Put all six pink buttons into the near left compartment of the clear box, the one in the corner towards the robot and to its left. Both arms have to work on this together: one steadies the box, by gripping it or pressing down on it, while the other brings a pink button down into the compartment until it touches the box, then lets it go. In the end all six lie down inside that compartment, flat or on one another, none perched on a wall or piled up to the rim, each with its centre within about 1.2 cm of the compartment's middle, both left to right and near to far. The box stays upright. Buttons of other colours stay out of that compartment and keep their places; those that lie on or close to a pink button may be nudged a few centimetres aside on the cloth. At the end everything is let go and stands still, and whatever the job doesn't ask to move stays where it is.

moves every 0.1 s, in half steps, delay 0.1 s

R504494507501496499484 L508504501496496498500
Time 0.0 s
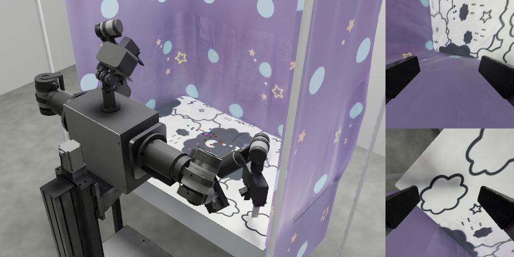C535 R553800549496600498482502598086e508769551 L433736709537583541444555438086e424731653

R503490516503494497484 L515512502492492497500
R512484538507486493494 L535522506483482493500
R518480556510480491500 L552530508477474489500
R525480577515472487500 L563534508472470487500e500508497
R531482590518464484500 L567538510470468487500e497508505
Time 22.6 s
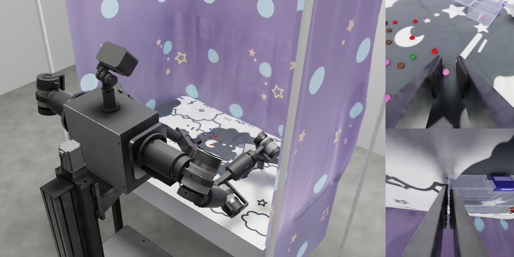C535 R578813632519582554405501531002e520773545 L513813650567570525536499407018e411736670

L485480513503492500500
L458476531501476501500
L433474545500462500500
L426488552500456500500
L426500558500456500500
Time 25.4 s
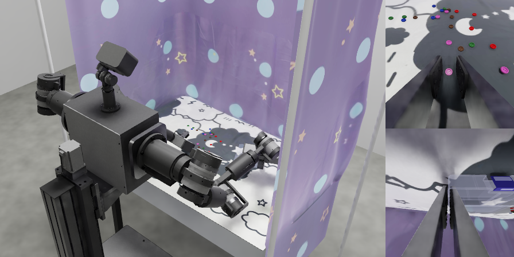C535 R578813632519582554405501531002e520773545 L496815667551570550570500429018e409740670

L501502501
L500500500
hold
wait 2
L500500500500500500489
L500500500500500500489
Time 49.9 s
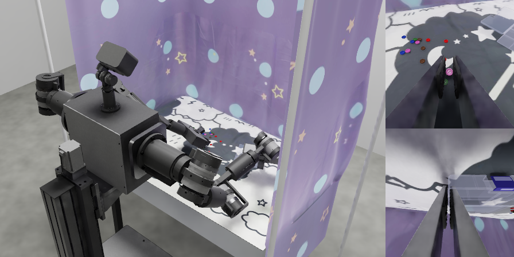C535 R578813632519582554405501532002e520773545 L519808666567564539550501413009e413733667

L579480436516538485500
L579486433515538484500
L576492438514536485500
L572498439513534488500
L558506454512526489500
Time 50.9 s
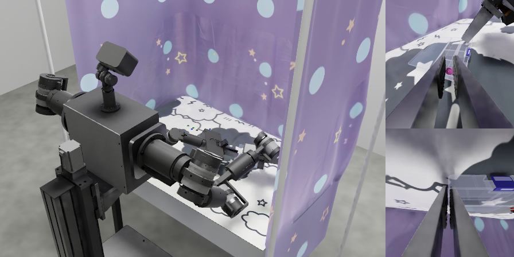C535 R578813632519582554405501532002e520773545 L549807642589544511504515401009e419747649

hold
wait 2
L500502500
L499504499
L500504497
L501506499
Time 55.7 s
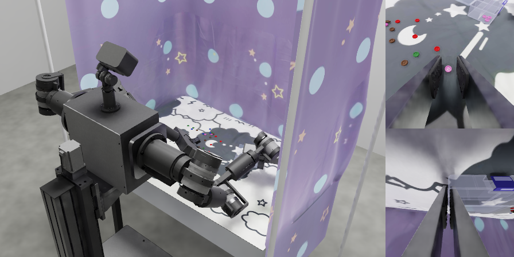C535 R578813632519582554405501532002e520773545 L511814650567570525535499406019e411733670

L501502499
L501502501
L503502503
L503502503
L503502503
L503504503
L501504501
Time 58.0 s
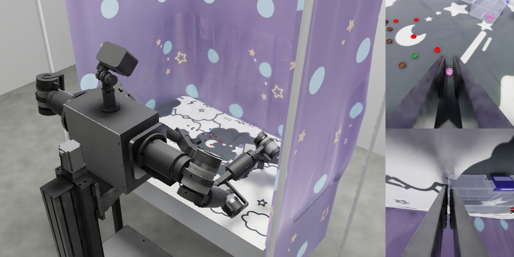C535 R578813632519582554405501532002e520773545 L512815651567570525535500406009e411734670

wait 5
L500494500500500500495
L500488500500500500495
L509484498501502499495
L517480495504504496506
L543472489508512491500
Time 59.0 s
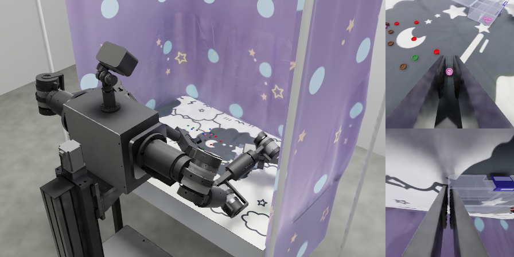C535 R578813632519582554405501532002e520773545 L513813651567570524534500406009e412733669

L568464483511518485500
L584466477515522481500
L592474475517526480500
L592484475517526480500
L588492476515522481500
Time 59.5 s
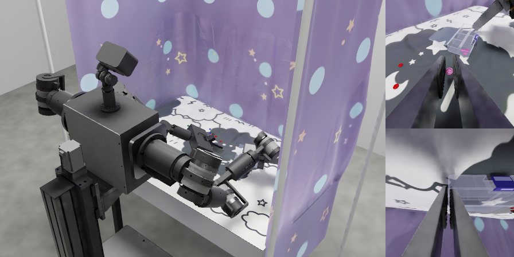C535 R578813632519582554405501532002e520773545 L534804646582555518517508402009e416736662

L569504479511518485500
L552512481508516488500
L532514491506510492500
L513516497506504498500
L503510495
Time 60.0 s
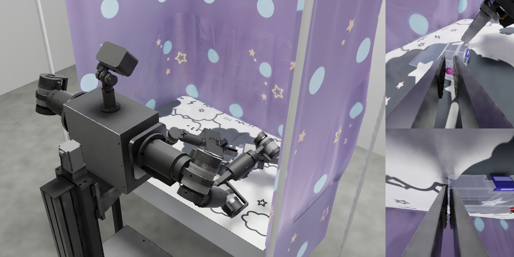C535 R578813632519582554405501532002e520773545 L548806642589544511504515401009e419747650

L503500500
hold
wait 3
L499502501
L499504501
L501506501
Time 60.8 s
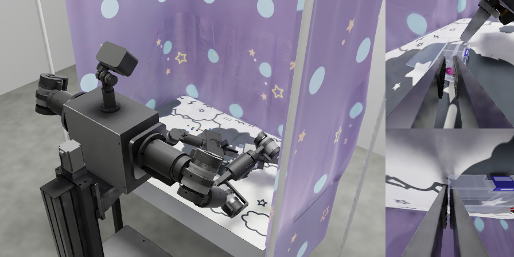C535 R578813632519582554405501532002e520773545 L549807641589544510504516401009e419748649

L501504501
L500504500
hold
L500504500
hold
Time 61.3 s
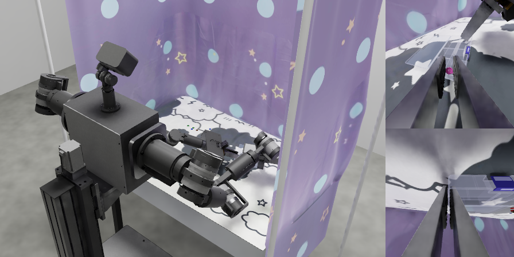C535 R578813632519582554405501532002e520773545 L549808642589544511504516401009e419749648

L500504500
L500504500
L500504500
L500500500
L500500500
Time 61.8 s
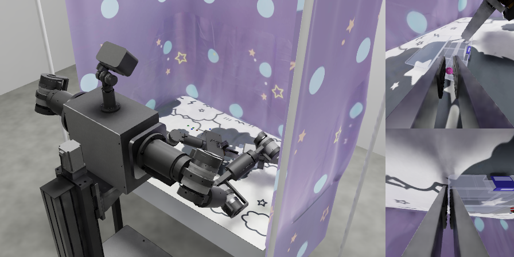C535 R578813632519582554405501532002e520773545 L549809642589544511504516401009e419750647

hold
hold
hold
L506500498
L512498495
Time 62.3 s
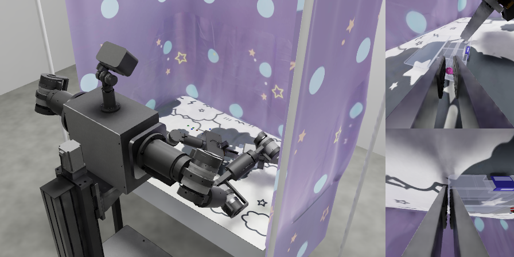C535 R578813632519582554405501532002e520773545 L549809642589544511504516401009e419750646

L512498495
L510500496
L506500498
L503500497
L503500500500500500514
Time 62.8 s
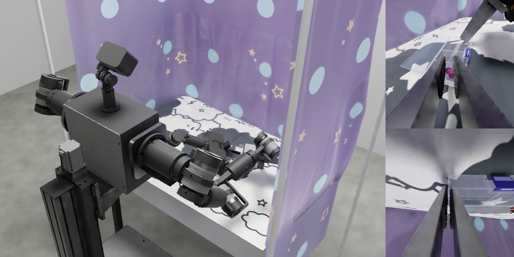C535 R578813632519582554405501532002e520773545 L552809641589544511504516401009e420751642

L501500499500500500506
hold
hold
hold
hold
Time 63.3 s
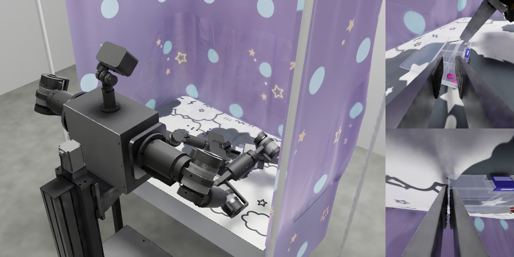C535 R578813632519582554405501532002e520773545 L552809641589544511504516401016e420751642

hold
L500490503
L500482503
L494482511499496501500
L486486523497494503500
L466486546492488509500
L449484569491480514500e496424571
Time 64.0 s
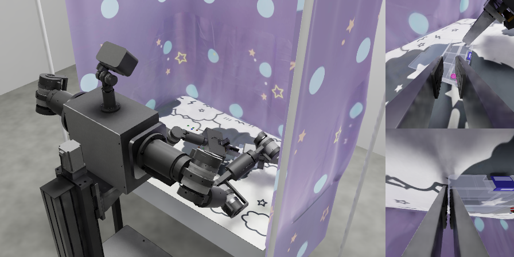C535 R578813632519582554405501532002e520773545 L549805644588546512506513401016e420744649

L435488584488474516500
L429492600486470518500
L426498597485470519500
L427502602485470519500
L428508603486470518500
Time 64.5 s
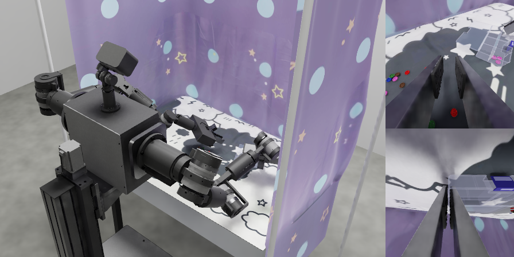C535 R578813632519582554405501532002e520773545 L531804668574562526530504405016e417726666

L429512600486470518500
L442518591488474516500
L455522582488478513500e491498511
L474528561490484509500e499518501
L492534545494488505500
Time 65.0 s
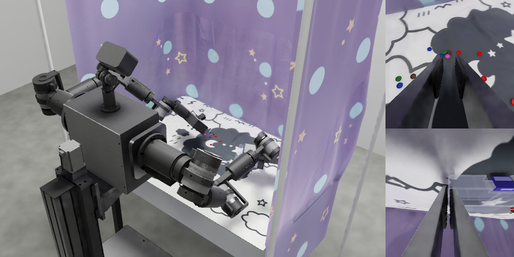C535 R578813632519582554405501532002e520773545 L516808693556575534551500414016e413719671

L503528521497494503500
L509518508
L506508500
hold
hold
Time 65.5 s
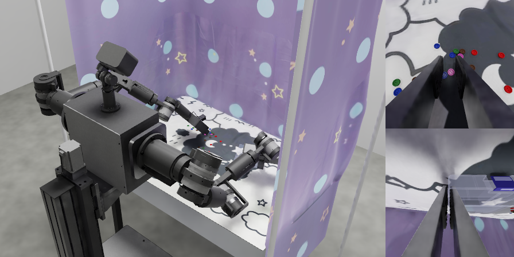C535 R578813632519582554405501532002e520773545 L516814697554577534554499416016e415723669

hold
hold
L501502501
L503502500
L503502500
L503504500
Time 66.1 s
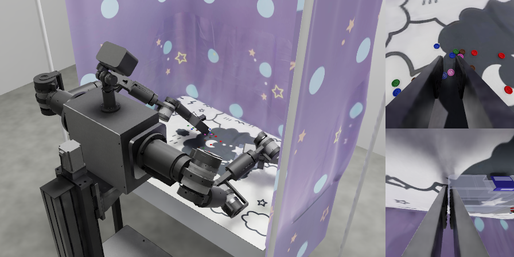C535 R578813632519582554405501532002e520773545 L516814697554577534554499416016e415724668

L503504500
hold
L501502499
L503502500
L501504501
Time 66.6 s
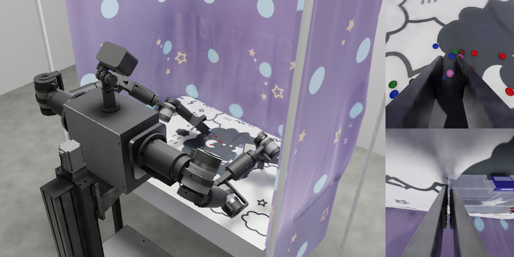C535 R578813632519582554405501532002e520773545 L517814697554577534554499416016e415724668

L500504500
L500504500
hold
hold
hold
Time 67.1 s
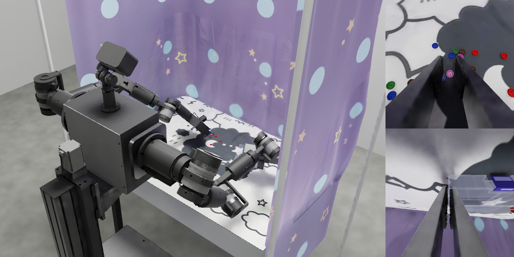C535 R578813632519582554405501532002e520773545 L517815697554577534555499416016e416725667

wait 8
L496498501
L492494499
L494496500
hold
hold
hold
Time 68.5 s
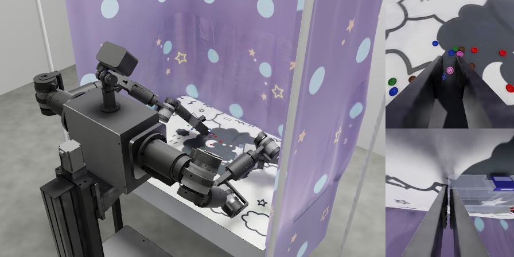C535 R578813632519582554405501532002e520773545 L516815696554577534554499416016e415724668

hold
L501502499
L503504497
L503504497
L500504497
L499504499
L500504500
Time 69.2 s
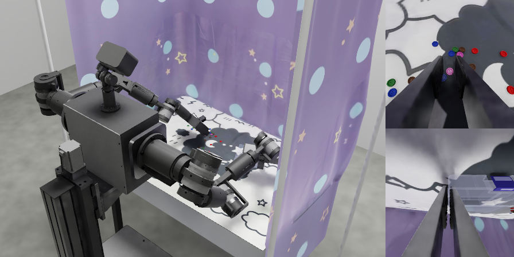C535 R578813632519582554405501532002e520773545 L516815697554577534554499416016e415724668

L500500500
hold
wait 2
L500500500500500500492
L500500500500500500492
hold
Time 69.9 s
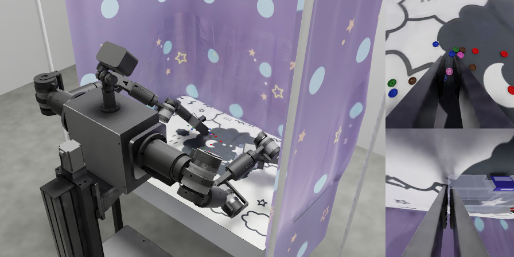C535 R578813632519582554405501532002e520773545 L516815697554577534554500416010e415724668

hold
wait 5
L500494500500500500495
L500488500500500500495
L505484490501502499495
L511482482503506497506
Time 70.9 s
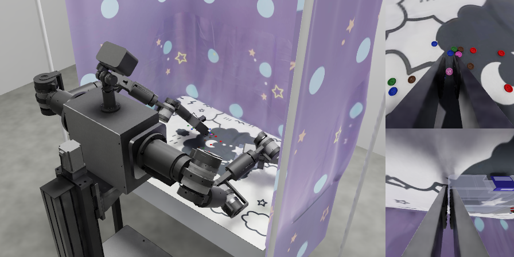C535 R578813632519582554405501532002e520773545 L516814696554577534554499416009e415724668

L528478456506514492500
L542472436509518486500
L549472422514524485500
L552476414515526484500
L554480410515528484500
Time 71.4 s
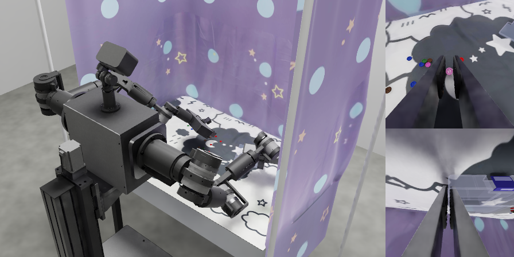C535 R578813632519582554405501532002e520773545 L526807681566568531541502409009e416724667

L554484410514528482500
L552490411514526482500e506554476
L552494408515526484500
L549500411511524485500
L548504415511524485500
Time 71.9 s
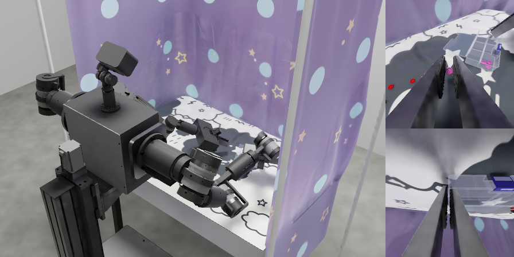C535 R578813632519582554405501532002e520773545 L540804657583553520518509402009e418735660

L538508432511520488500
L529514445508516491500
L518514466505510493500
L508514485503504497500
L504508489
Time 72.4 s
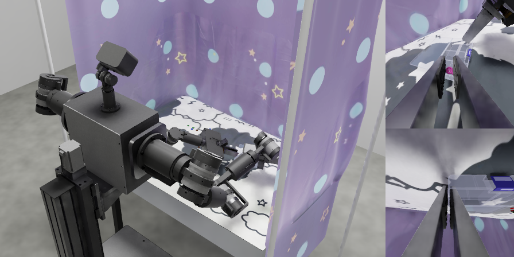C535 R578813632519582554405501532002e520773545 L549807643589544511505515401009e419747650

L500502497
hold
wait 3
L501502501
L501504501
L500504500
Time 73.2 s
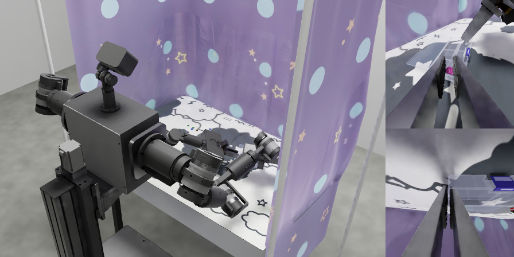C535 R578813632519582554405501532002e520773545 L549808642589544511505515401009e419749648

L500504500
L499506501
L500506500
L500504500
L500504500
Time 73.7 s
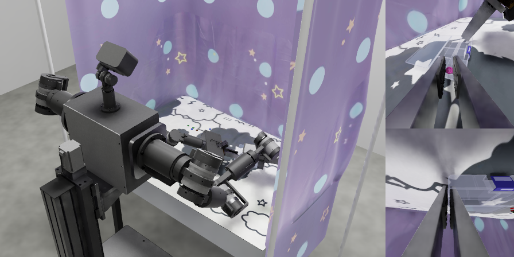C535 R578813632519582554405501532002e520773545 L549809642589544511505515401009e419750648

L500504500
L500500500
hold
hold
hold
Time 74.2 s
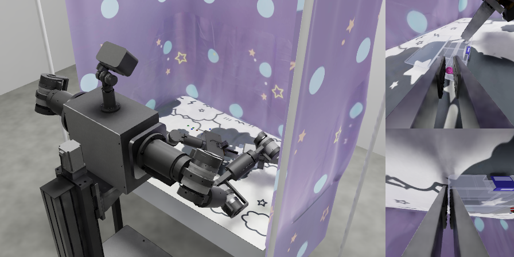C535 R578813632519582554405501531002e520773545 L549809642589543511505515401009e419750647

hold
L506500492
L512498487
L514498485
L512498484
L508498488
L506496492
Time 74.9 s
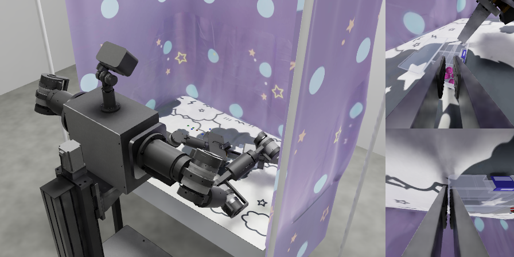C535 R578813632519582554405501531002e520773545 L552808639589543511505516401009e420750642

L504498496500500500514
L503498500501500499506
hold
hold
hold
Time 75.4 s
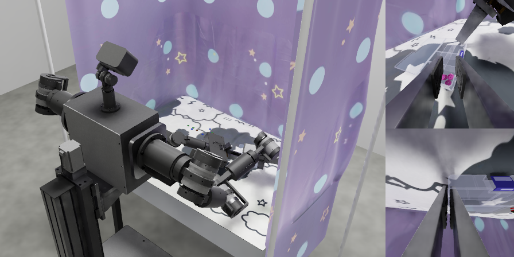C535 R578813632519582554405501532002e520773545 L552809638589543511505515401016e422748641

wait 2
L500494500
L499486501
L491482514497496503500
L484484530497492505500
L462486560492482509500
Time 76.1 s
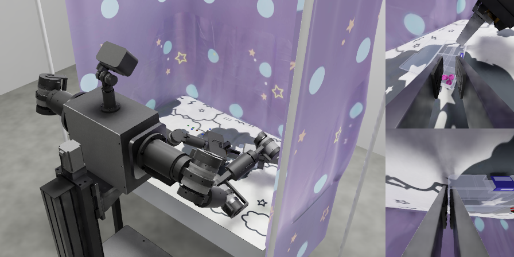C535 R578813632519582554405501532002e520773545 L551806639589545512506514401016e422743646

L442484588488472511500
L431488606485466513500e477450574
L426492619486464515500
L423504616485464516500
L425508617485464516500
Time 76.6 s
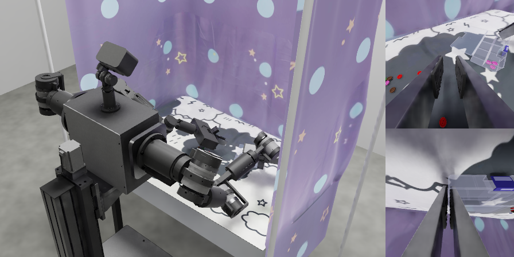C535 R578813632519582554405501532002e520773545 L534804665577557529532505405016e418730662

L435518614485464513500
L444524606487468512500
L466530583490478509500
L485536561493484507500
L501528534497492503500
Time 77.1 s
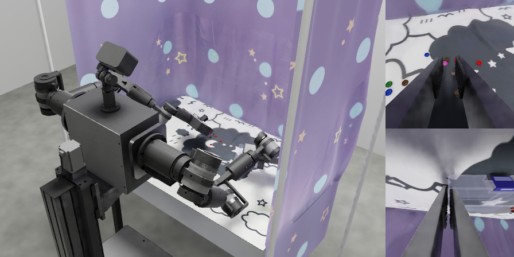C535 R578813632519582554405501532002e520773545 L520809692560569541557500418016e415725669

L511524506
L508512503
L501504499
hold
hold
